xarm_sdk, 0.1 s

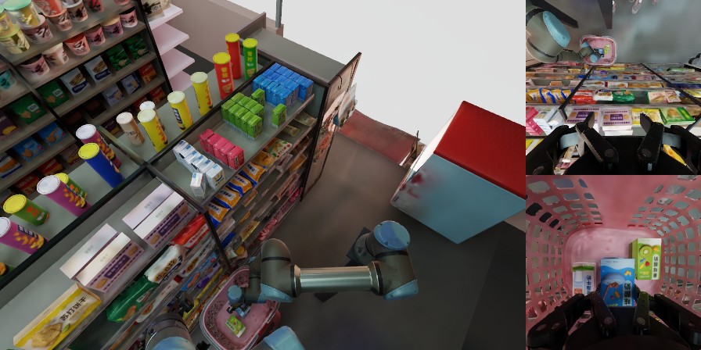R 393 189 -672, -1 6 -100, 4 100 6, 62. L 382 358 314, 48 1 -88, -1 100 0, 88. Camera 159 252 1055, 33 -41 -85, -78 -62 0
right.set_servo_cartesian([393.1, 188.7, -671.6, 176.4, -0.5, 177.7])
right.set_gripper_position(601)
left.set_servo_cartesian([381.6, 358.1, 314.5, 179.9, 28.8, -179.4])
left.set_gripper_position(850)

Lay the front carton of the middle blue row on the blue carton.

right.set_servo_cartesian([391.3, 188.4, -711.6, 176.5, -0.6, 177.7])
right.set_gripper_position(436)
